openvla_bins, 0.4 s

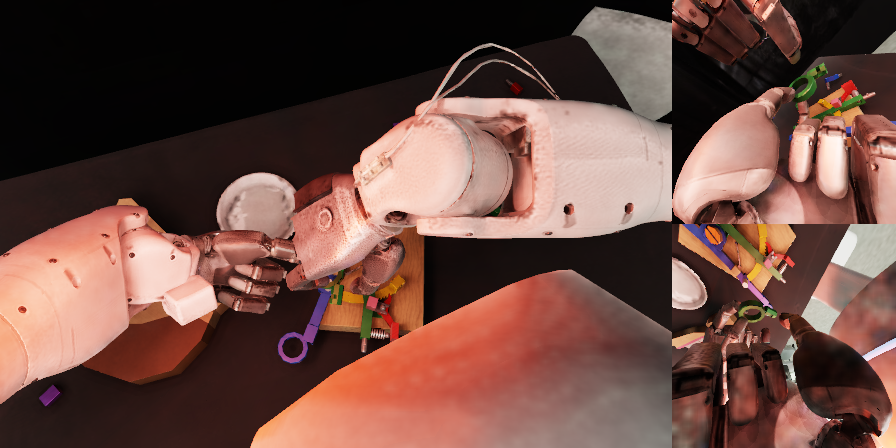R 4 65 597, 8 41 91, 98 15 -16, 25, tips -52 -76 196, -48 -108 196, -28 -77 96, -8 -81 89, 9 -88 81. L -24 47 649, 98 14 -15, 9 36 93, 9, tips -48 84 190, -48 102 191, -29 79 95, -10 81 92, 9 87 82. Camera 801, 0 -37 -93

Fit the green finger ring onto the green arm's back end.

172 97 144 119 132 171 73 128 128 128 128 128 128 128 128 128 128 128 128 128 128 128 129 146 128 176 121 172 0 128 128 128 128 128 128 128 128 128 128 128 128 128 128 128
